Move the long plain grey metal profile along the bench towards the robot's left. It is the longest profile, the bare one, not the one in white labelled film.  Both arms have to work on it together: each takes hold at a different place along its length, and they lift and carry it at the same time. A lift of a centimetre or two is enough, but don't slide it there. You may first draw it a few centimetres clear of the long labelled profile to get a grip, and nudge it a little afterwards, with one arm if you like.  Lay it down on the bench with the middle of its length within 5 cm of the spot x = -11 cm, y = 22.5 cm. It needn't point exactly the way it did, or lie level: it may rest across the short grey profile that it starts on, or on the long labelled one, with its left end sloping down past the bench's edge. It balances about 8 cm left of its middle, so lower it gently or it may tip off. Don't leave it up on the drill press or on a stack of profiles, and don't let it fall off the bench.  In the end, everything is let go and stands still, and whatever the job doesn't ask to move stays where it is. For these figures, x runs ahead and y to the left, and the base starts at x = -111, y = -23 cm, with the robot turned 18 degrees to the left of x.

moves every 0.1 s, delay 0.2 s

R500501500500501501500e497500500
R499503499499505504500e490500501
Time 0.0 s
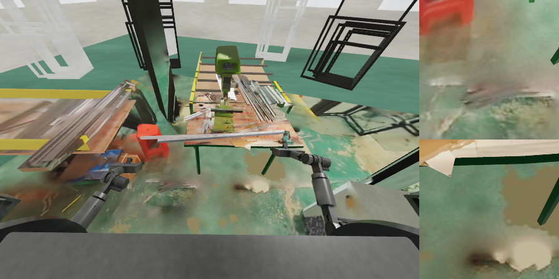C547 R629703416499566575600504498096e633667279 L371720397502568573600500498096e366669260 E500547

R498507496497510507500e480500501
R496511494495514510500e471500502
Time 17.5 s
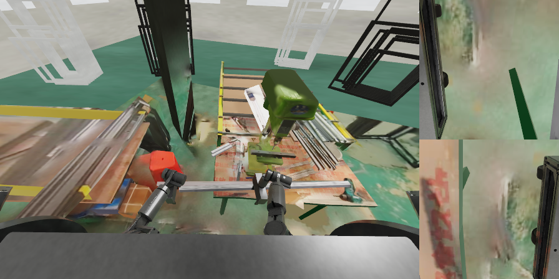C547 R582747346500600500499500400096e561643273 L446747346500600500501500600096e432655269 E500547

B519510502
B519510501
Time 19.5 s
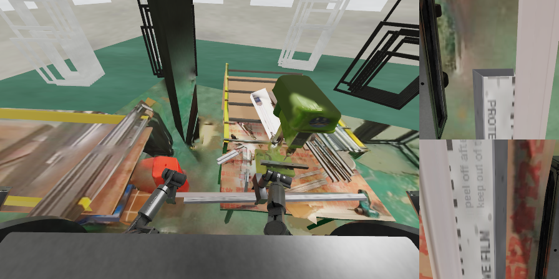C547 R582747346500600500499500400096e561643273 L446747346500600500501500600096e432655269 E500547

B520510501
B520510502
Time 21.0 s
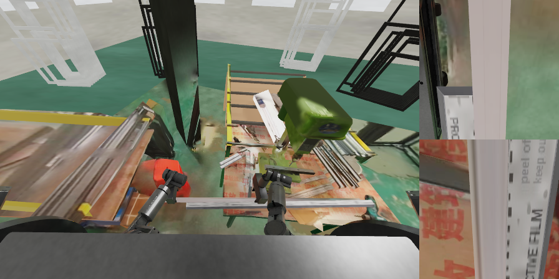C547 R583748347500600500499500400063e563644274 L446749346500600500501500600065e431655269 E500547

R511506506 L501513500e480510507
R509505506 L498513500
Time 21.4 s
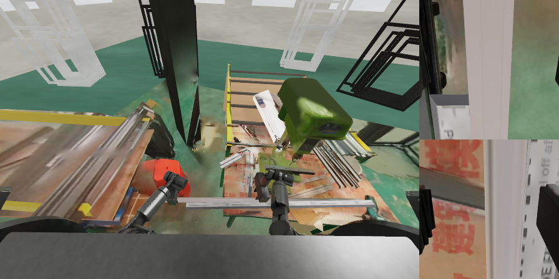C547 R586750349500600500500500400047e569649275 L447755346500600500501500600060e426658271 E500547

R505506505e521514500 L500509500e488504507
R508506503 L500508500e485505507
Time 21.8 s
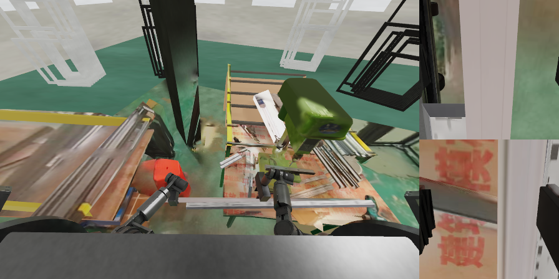C547 R588753352499600500500500400047e575653276 L448759346500600500500500600060e423659273 E500547

R502505501e514508500 L500506501
R502505501e516509499 L500506501
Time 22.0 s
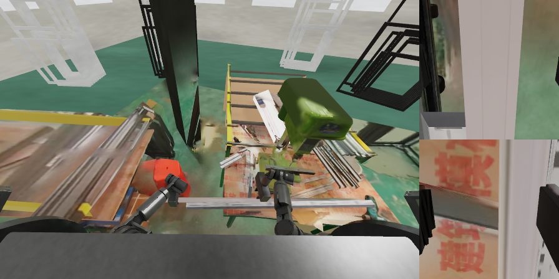C547 R589754352500600500500500400047e575653276 L447761346499600500500500600060e421659274 E500547

R504505501499499500500 L500505500e490503506
R502504501 L500504500e488503506
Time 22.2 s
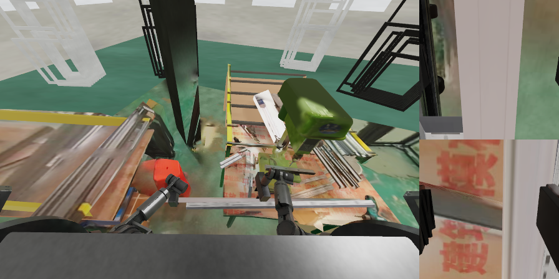C547 R589755352499600500499500400047e578655276 L447762346499600500500500600060e421660275 E500547

R501502501 L498504500
R501502501 L499503500
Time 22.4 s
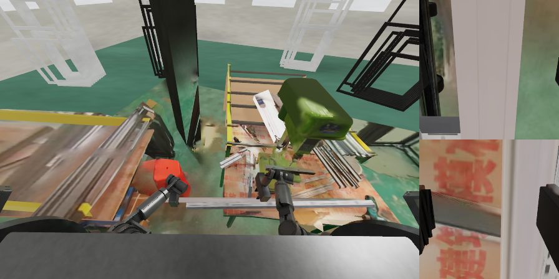C547 R590756352499600499500499400047e580656276 L448763346500600500500500600060e419660276 E500547

R501503501e509505498 L499503500
R500503500e510506497 L500503500
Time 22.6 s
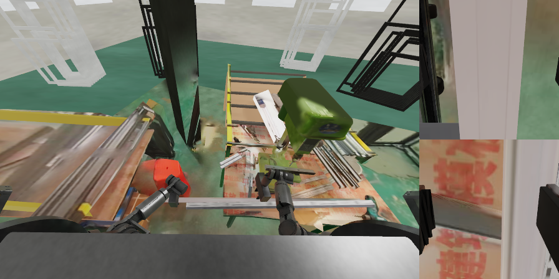C547 R590757352499600499500499400047e581656277 L447764346499600500500500600060e418660276 E500547

R502503500 L500503500
R501502500 L500503500e491502505
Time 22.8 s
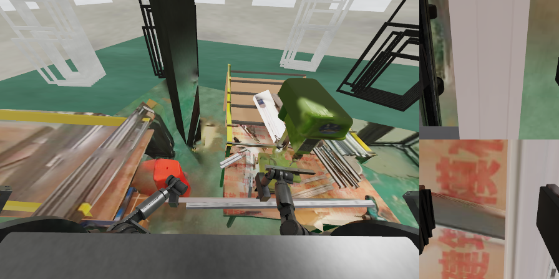C547 R590757353499600499500499400047e582657277 L447765346499600500500500600060e418660277 E500547

R500502500 L500502500e490502506
L498502500
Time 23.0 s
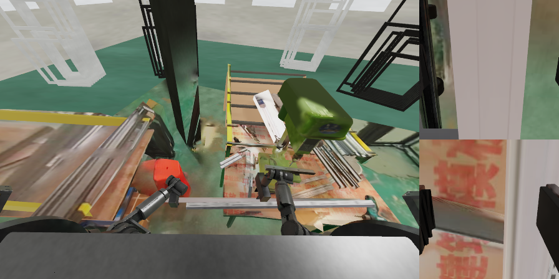C547 R590758353499600499500499400047e583657277 L448765346500600500500500600060e417660277 E500547

R500502500e507504498 L499502500
R500502500e508504498 L500502500
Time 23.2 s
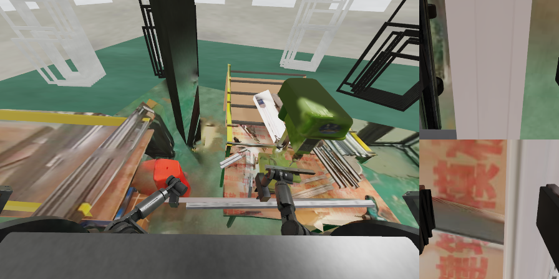C547 R590758353499600499500499400047e583657277 L448766346499600500500500600060e415661278 E500547

R502502500 L500502500
R501502500 L500502500
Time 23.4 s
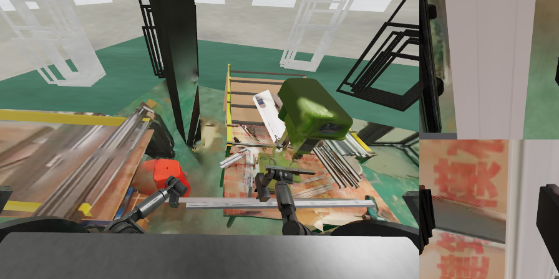C547 R590759353499600499500499400047e585658277 L447766346499600500500500600060e415661278 E500547

R500502500 L500502500e493501506
R500502500 L500502501e491501506
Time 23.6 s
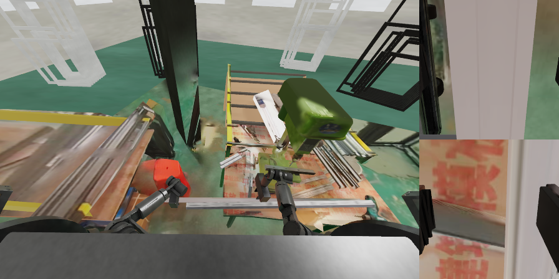C547 R590759353499600499500499400047e586658277 L447767346499600500500500600060e415661278 E500547

L498503501
R501502500 L499502500
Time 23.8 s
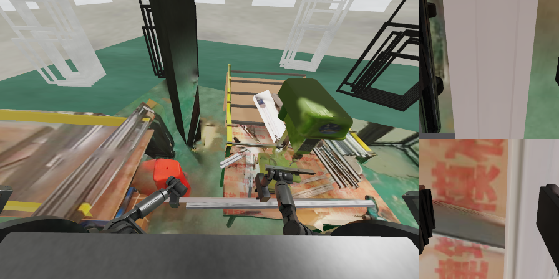C547 R590760353499600499500499400047e586658277 L448767346500600500500500600060e414661279 E500547

Re506503498
Re505503498
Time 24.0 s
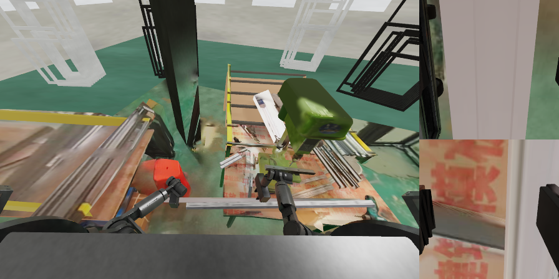C547 R590760353499600499500499400047e586659277 L447768346499600500500500600060e413661280 E500547

hold
hold
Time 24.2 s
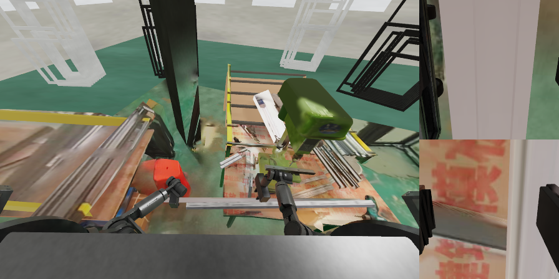C547 R590760353499600499500499400047e587659277 L447768346499600500500500600060e413661280 E500547

hold
L500500500500500500460
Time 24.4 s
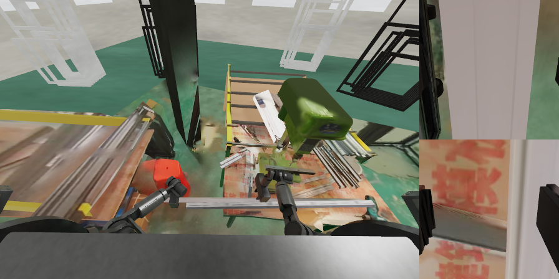C547 R590760353499600499500499400047e587659277 L447768346499600500500500600060e413661280 E500547

L500500500500500500460
L500500500500500500466
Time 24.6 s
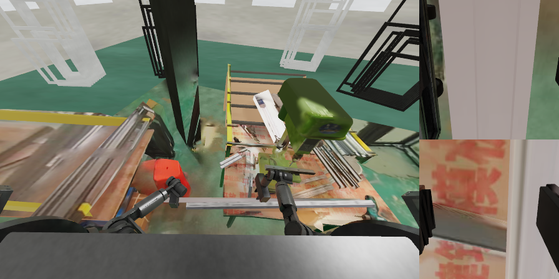C547 R590760353499600499500499400047e587659277 L447768346499600500500500600047e413661280 E500547

L500500500500500500474
L500500500500500500473
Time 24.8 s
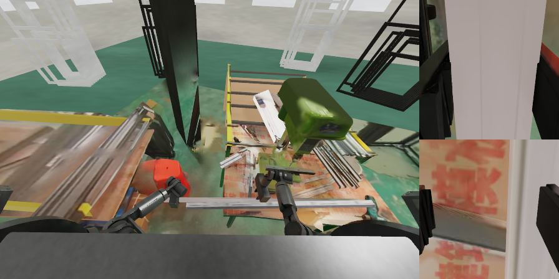C547 R590760353499600499500499400047e587659277 L447768346499600500500500600028e413661280 E500547

L500500500500500500473
L500500502
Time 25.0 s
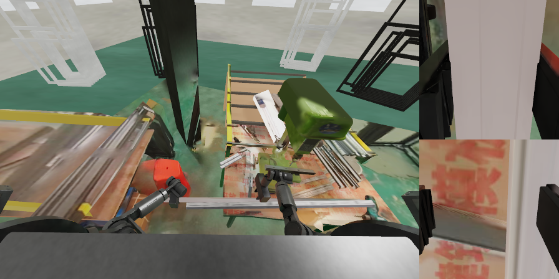C547 R590760353499600499500499400047e587659277 L447768346499600500500500600028e413661280 E500547

L500500505
L500499505
L500499504500499500490
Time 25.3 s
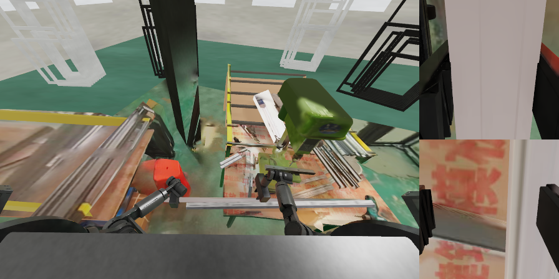C547 R590760353499600499500499400047e587659277 L447768347499600500500500600028e413661281 E500547

L500500504
L500500504
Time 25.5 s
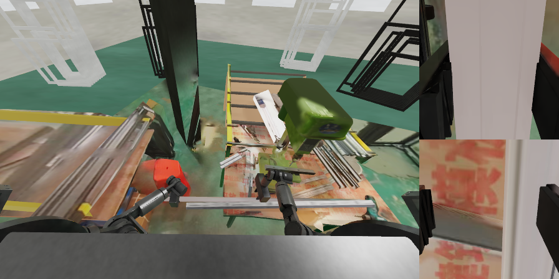C547 R590760353499600499500499400047e587659277 L447768348499600500500500600028e413661282 E500547

L500500503e494500507
L500500503e494500507
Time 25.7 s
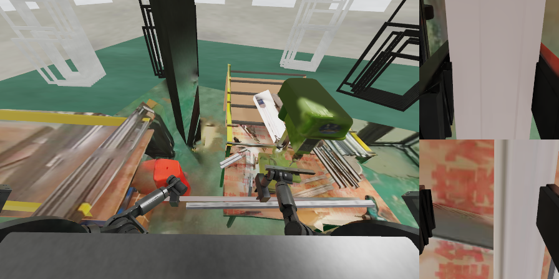C547 R590760353499600499500499400047e587659277 L447768349499600500500500600028e413661283 E500547

L498500503
L500499502
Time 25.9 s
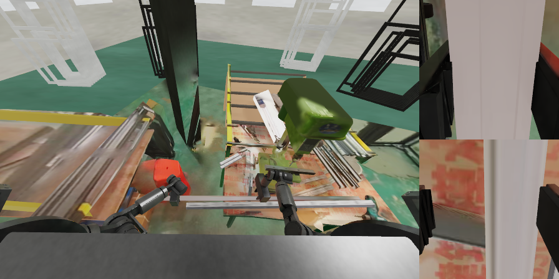C547 R590760353499600499500499400047e587659277 L448768349500600500500500600028e412661284 E500547

L500499502
L500500502
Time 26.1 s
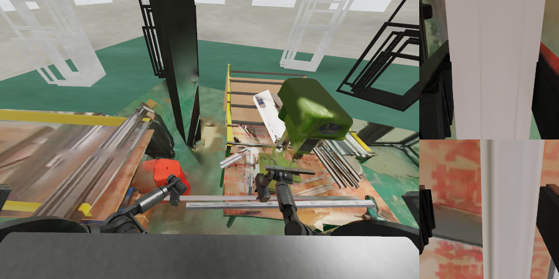C547 R590760353499600499500499400047e587659277 L447768350499600500500500600028e412660285 E500547

L500500502500499500490
L500500502
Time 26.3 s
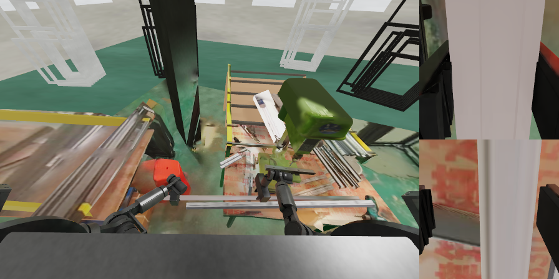C547 R590760353499600499500499400047e587659277 L447768350499600500500500600028e412660285 E500547

L500500503
L500499503e495499506
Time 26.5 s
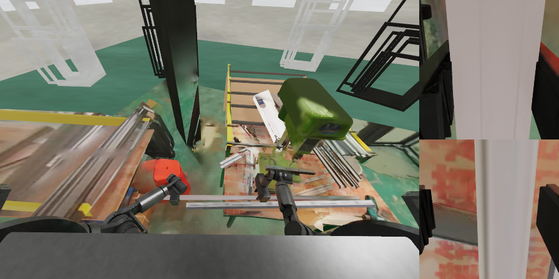C547 R590760353499600499500499400047e587659277 L447768351499600500500500600028e412660286 E500547

L500499502e494500506
L498500503
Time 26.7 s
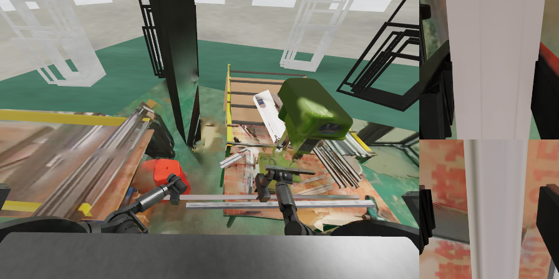C547 R590760353499600499500499400047e587659277 L448768351499600500499500600028e412660286 E500547

L499500502
hold
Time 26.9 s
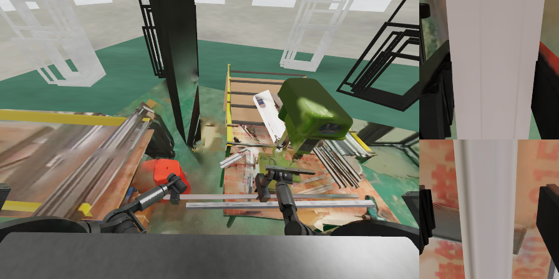C547 R590760353499600499500499400047e587659277 L448768352499600500499500600028e411660287 E500547

hold
hold
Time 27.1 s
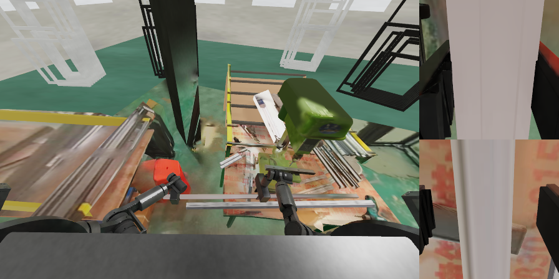C547 R590760353499600499500499400047e587659277 L447768352499600500499500600028e411660288 E500547

hold
R500503500
R500507500
R500508501
R501507501501500499500
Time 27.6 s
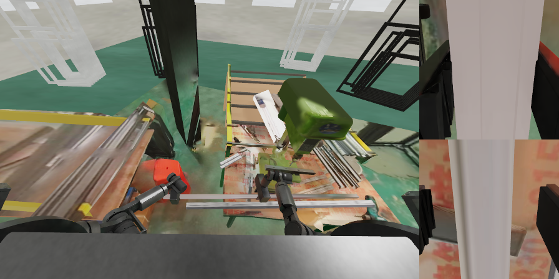C547 R590761353499600499500499400047e588659277 L447768352499600500499500600028e411660288 E500547

R501507500
R500507499
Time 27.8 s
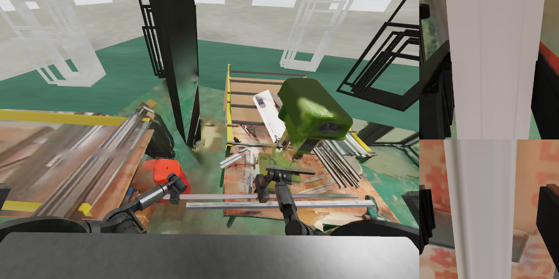C547 R590763353499600500500500400047e588659277 L447768352499600500499500600028e411660288 E500547

R500504500
R500504500
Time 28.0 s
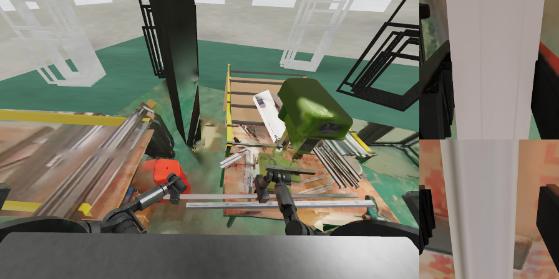C547 R590765353500600500500500400047e589660277 L447768352499600500499500600028e411660288 E500547

R500505501
R501505501 Le495500504
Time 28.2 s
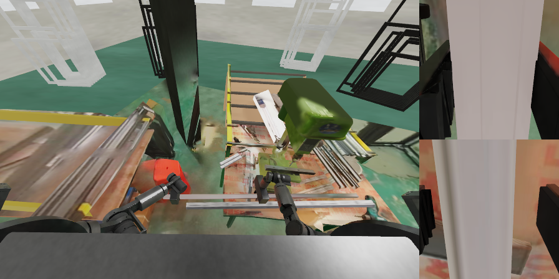C547 R590766353500600500500500400047e589660278 L447768352499600500499500600028e411660288 E500547

R501502500500499500460 Le495500504
R500500500500499500460
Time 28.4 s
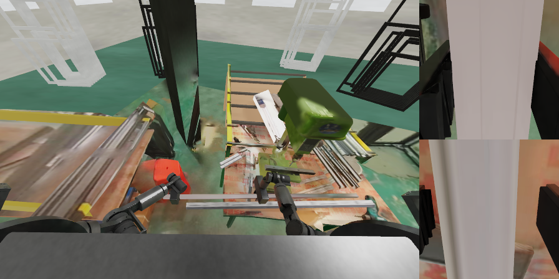C547 R590767353500600500500500400047e590660278 L447768352500600500499500600028e410660288 E500547

R500500501500500500473
R500500500500500500473
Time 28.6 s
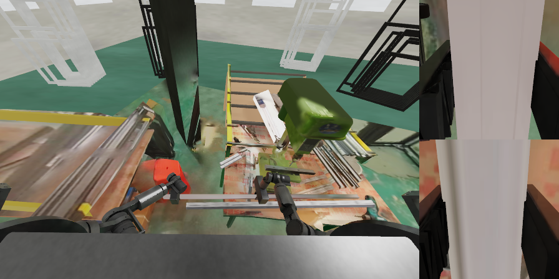C547 R591767353500600500501500400028e590660278 L447768352500600500499500600028e409660289 E500547

R500500500500500500473
R500494500 L500495500
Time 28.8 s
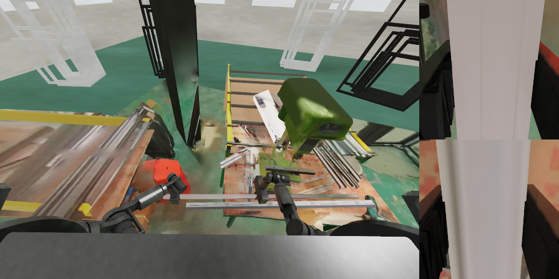C547 R591767353500600500501500400028e590660278 L447768352499600500499500600028e409660289 E500547

R500489500 L500490500
R499489500 L500489500
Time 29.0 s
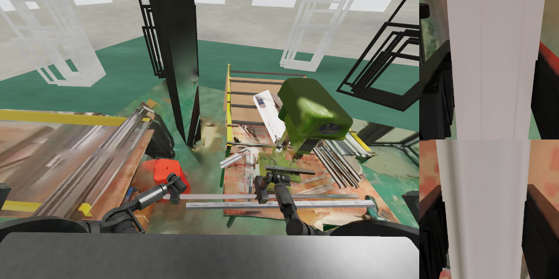C547 R591767353500600500501500400028e590660278 L447768352499600500499500600028e409660288 E500547

R499489500 L500489500
R500494500 L500494500
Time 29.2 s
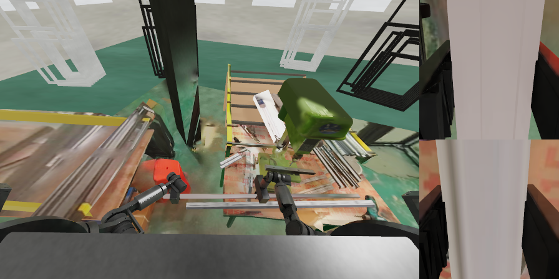C547 R591764353500600500501500400028e589660277 L447765352499600500499500600028e409660287 E500547

Re504502498
Re504502499
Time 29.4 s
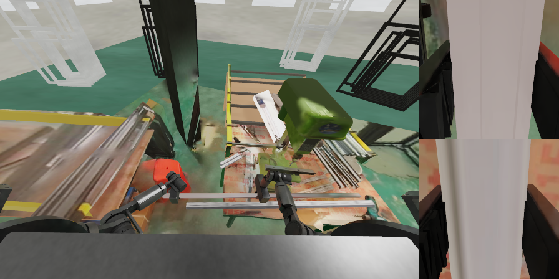C547 R591763353500600500501500400028e588659277 L447763352499600500499500600028e408661287 E500547

hold
hold
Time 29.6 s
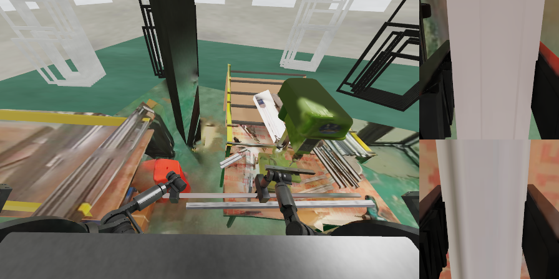C547 R590762353500600500501500400028e589660276 L447763352499600500499500600028e408661287 E500547

R494500500 L494500500
R488500500 L488500500
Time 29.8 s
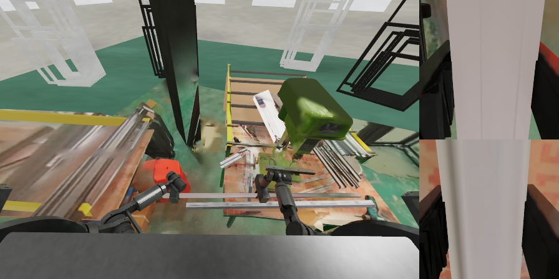C547 R590762353500600500501500400028e589660276 L447763352499600500499500600028e408661287 E500547

R486499500 L486500500
R491499500 L491500500
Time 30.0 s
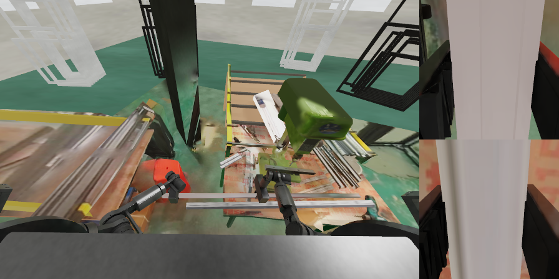C547 R589763353500600500500500400028e588660276 L446763352499600500499500600028e407661286 E500547

R491500500 L491500500
R487500499 L487500500
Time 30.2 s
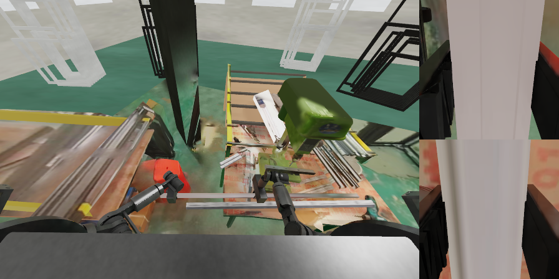C547 R586762353500600500500500400028e587659277 L443763352499600500499500600028e405662285 E500547

R486499499 L486500500
R490499500 L490500500
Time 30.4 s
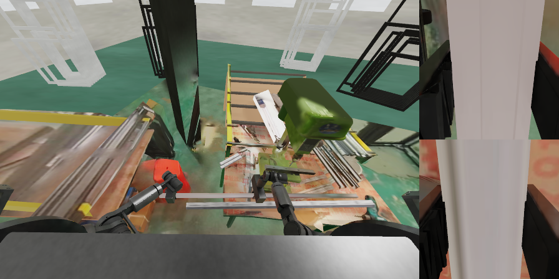C547 R584763353500600500500500400028e586659277 L441763352499600500499500600028e404663285 E500547

R490500500 L490501500
R488500500e501501500 L488501500
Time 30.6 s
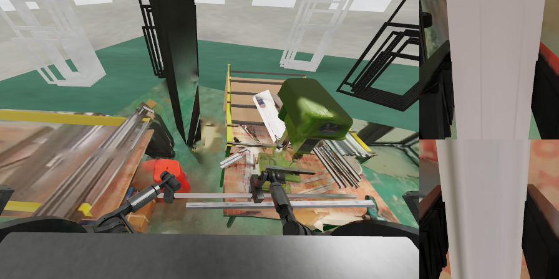C547 R581762352500600500500500400028e585658277 L438763352499600500499500600028e402663284 E500547

R487500500e501501500 L486501499
R491500500 L490500499
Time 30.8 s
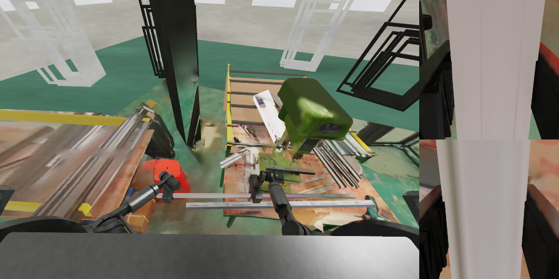C547 R579763352500600500500500400028e584658277 L436763352499600500499500600028e400664284 E500547

R490499500 L491501500
R488500500 L488501500
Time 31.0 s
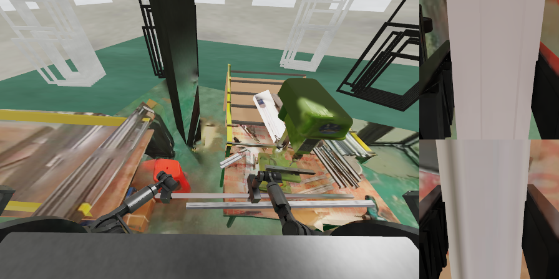C547 R576763352500600500500500400028e585658277 L433764352499600500499500600028e398665283 E500547

R487500499 L486501500
R490499499 L490501500
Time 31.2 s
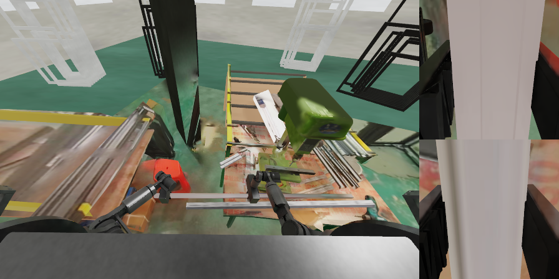C547 R575763352500600500500500400028e584658277 L432764352499600500499500600028e398665283 E500547

R490500500 L490502500
R488501500e501500502 L488503500
